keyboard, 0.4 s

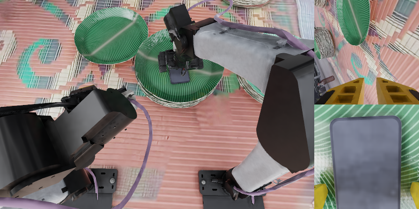R 70 494 337, -3 94 35, 99 -1 10, 93. L -160 345 149, -21 63 75, 19 78 -60, 13. Camera 557, -2 94 35, 100 2 0

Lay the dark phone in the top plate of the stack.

R> d1 r10 s1 L> x1
